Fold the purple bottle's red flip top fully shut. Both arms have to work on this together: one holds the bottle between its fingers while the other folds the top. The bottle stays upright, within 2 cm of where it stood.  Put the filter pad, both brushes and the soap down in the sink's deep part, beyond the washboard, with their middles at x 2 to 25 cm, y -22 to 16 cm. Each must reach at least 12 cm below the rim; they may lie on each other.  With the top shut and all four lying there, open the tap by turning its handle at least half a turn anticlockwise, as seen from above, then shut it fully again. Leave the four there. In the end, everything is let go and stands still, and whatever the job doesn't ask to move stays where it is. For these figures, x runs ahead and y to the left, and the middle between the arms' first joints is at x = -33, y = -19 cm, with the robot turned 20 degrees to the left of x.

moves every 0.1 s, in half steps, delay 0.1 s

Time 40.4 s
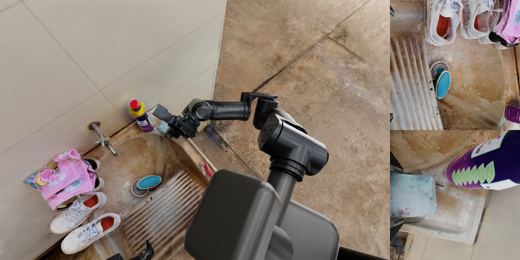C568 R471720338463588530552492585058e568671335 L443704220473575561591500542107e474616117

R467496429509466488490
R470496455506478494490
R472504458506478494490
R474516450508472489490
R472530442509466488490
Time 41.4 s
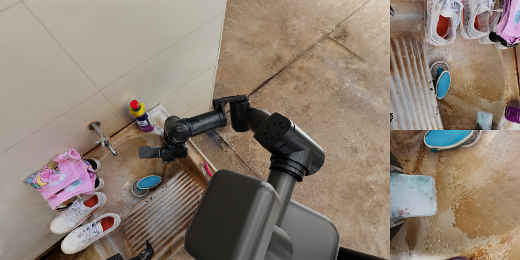C568 R462736313467591525492471595058e544670333 L443704220473575561591500542107e474616117

R495540482507480492490
R496540484507480492490
R492556482509472491490e456480499
R496542484507478492490e461478504
R492540491509476491490
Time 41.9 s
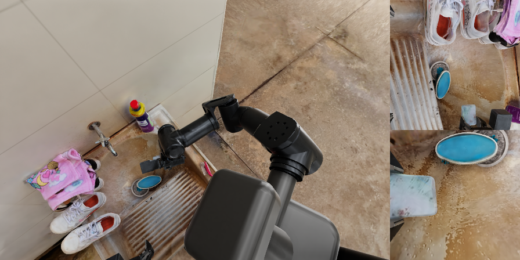C568 R461749308470593523470468590058e535668331 L443704220473575561591500542107e474616117

R488554486510470490490
R494538485507480492490
R491538489506486494490
R487552493504486495490
R494552490504486495490
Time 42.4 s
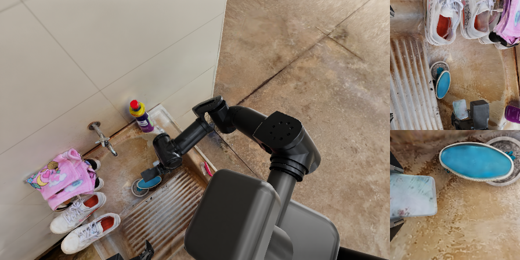C568 R459759306472593523454466582058e528666328 L443704220473575561591500542107e474616117

R494542497503494498490
R490536499
R493532499
R495528498
R496524497
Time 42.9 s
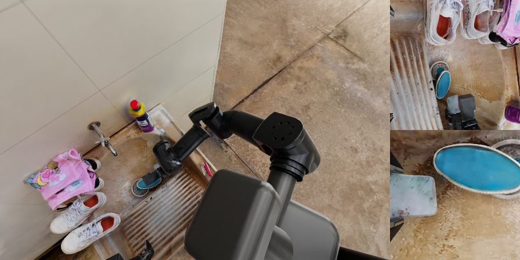C568 R458770305473593524450465580058e523668323 L443704220473575561591500542107e474616117

R497518499
R497516499
R497514499
R498512497
R499512498
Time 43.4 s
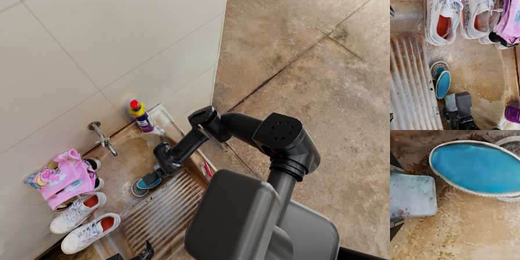C568 R457774305473593524450465579058e522669320 L443704220473575561591500542107e474616117

R497512499
R497508499
R499502498500500500515
R499500498500500500515
R499500498500500500513
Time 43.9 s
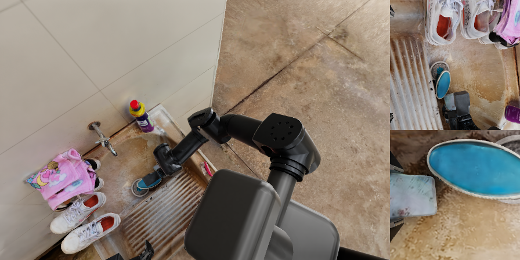C568 R457775306473593524450465579068e522669319 L443704220473575561591500542107e474616117

R499500498500500500505
hold
hold
hold
hold
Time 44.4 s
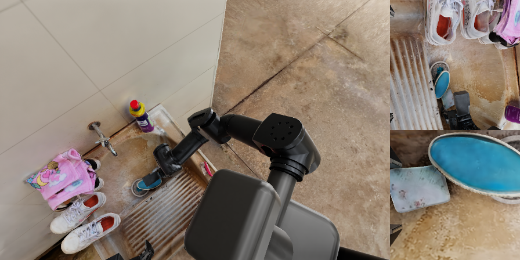C568 R456775305473593524450465579072e522669320 L443704220473575561591500542107e474616117

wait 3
R503456501496506497500
R504412500495514496500
R506390499492522498494
R519394494489528497494
R538404490488532495486
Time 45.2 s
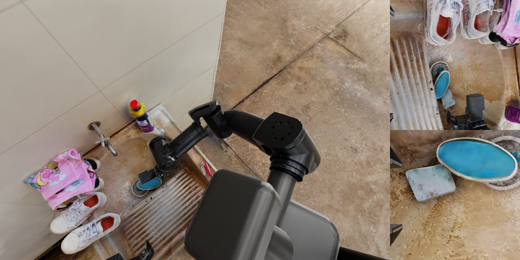C568 R460756305480595524461470587068e526668324 L443704220473575561591500542107e474616117

R547410485487534493489
R552414482484534493484
R553418480484536493489e539504524
R558418481486536492484e526444584
R565414493491536489489
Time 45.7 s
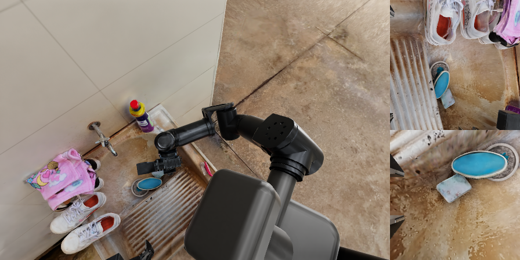C568 R473734297493599514489486598047e535668329 L443704220473575561591500542107e474616117

R563422506497532490483
R559434499494530494488
R562448493494526494490
R565460489494522494495e536450544
R558470488495518496500
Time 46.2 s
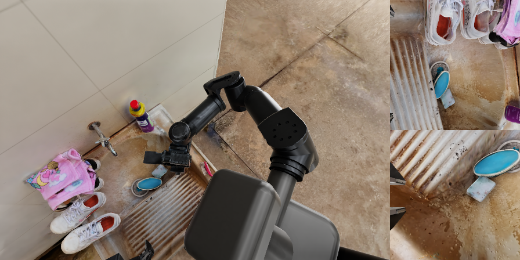C568 R487720295503600508513492599030e541653347 L443704220473575561591500542107e474616117

R561480486495518496500
R569488480494518494500
R574492477493518492500e544476521
R576498476493518495500e543474519
R573502479495518496500
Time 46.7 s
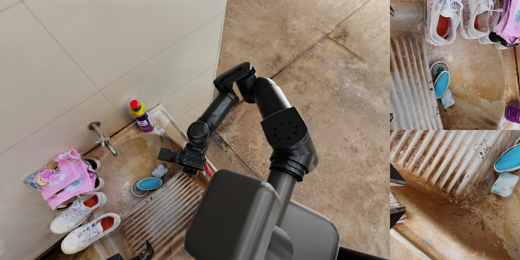C568 R504716290508600501531496595028e552648352 L443704220473575561591500542107e474616117

R569504480494516494500
R548504484495510496500
R539504487497508495500e516484507
R539502487496508497500e512480509
R535500489498506497500
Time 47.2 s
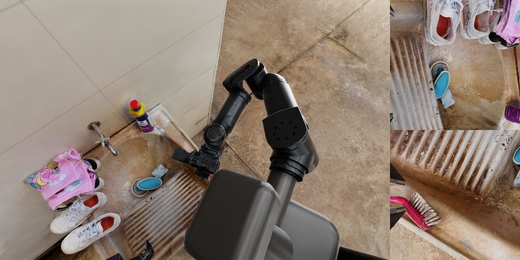C568 R516717285511599497540499592028e560645354 L443704220473575561591500542107e474616117

R528500493498506497500
R524502493499506498500
R520502495499506498500
R519500494e501486506
R515500494497504499500e497484506
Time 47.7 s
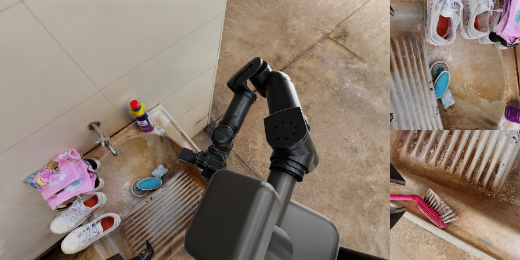C568 R521717284512599495545499589028e563643355 L443704220473575561591500542107e474616117

R511500499
R511500499500502500500
R512500498499504498500
R510500497
R506500499
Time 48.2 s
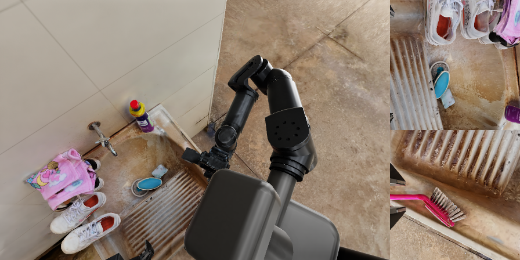C568 R523717283512599494547500588028e563642355 L443704220473575561591500542107e474616117

hold
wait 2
R508516498
R511528496500498500500
R513532495
R510526494
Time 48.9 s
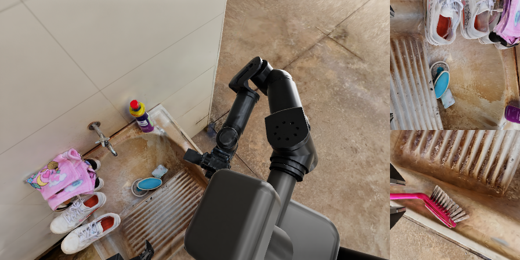C568 R525721283512599494546500589028e564643355 L443704220473575561591500542107e474616117

R507516496
R503514498
R502514499e485496502
R504514500e483494503
R499512503
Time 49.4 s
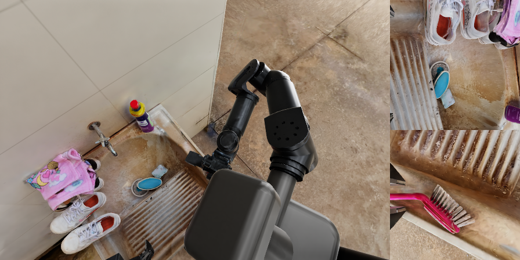C568 R527725282513599493546500589028e563644355 L443704220473575561591500542107e474616117

R498512501
R498512501
R502510499
R500506500500498500472
R502504499499498498472
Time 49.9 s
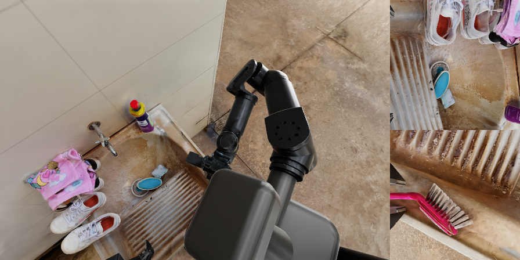C568 R526727282512599494546500589023e562644355 L443704220473575561591500542107e474616117

R500502500500500500482
R500500500500500500493
R500500500500500500494
R500500500500500500494
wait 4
R495472498500504500494
R487444498500508500494
R464444502500518504494
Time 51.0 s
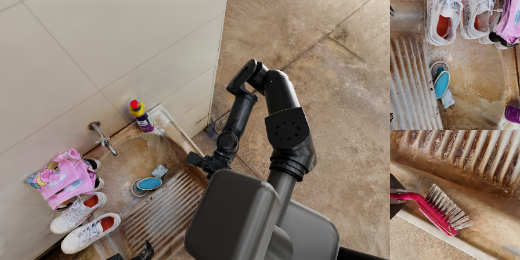C568 R526722281513599493548499588007e561643355 L443704220473575561591500542107e474616117

R445460508501524506494
R433484512500528504494
R424500513498530505494
R442506512500524504494
R444506511500524504494
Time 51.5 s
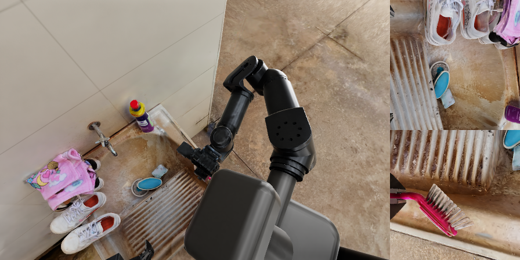C568 R512719284508599491567502574007e558642355 L443704220473575561591500542107e474616117

R435508511500528504494e466500496
R444508511500524504494e467498498
R442506512500522504494
R434508514499528503494
R442506512500524504494
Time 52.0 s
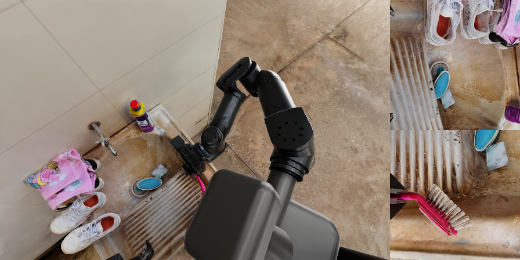C568 R497721287503599489583504556007e552643354 L443704220473575561591500542107e474616117

R443508509500524504494
R435510511499528503494
R443506509499522503494
R443506509499524503494
R435510511499530503494
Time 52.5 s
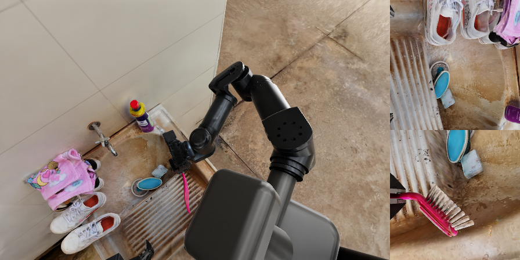C568 R485723290499599489592506539007e546646351 L443704220473575561591500542107e474616117

R445508508500524504494
R446508505498522505494
R436510508497528504494
R443506509499524503494
R444506506499524503494
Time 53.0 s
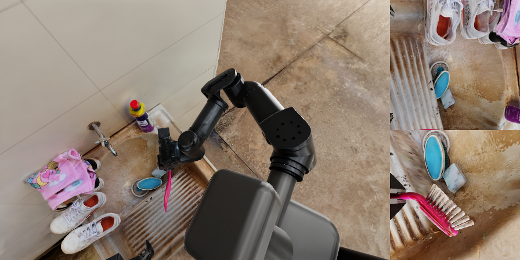C568 R468726293493599490599509514007e538651347 L443704220473575561591500542107e474616117

R437510510499530503494
R445508508499524503494
R447514504497524504494
R437520506498532505494
R458514503499522503494
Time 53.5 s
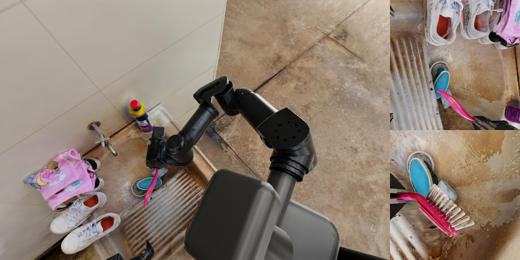C568 R454729296487599492599512489007e531656340 L443704220473575561591500542107e474616117

R465524495498514501494e484532463
R455540498498518501494e481540453
R461542492497516499494
R470548487498510501494
R472558486498506501494
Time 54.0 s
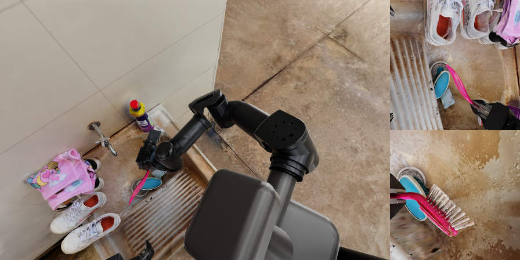C568 R444737296484599494596514477007e526663331 L443704220473575561591500542107e474616117

R479570482499506498494
R486544487
R489544485e496524463
R485558485498502501494e492528454
R490570483497506499494
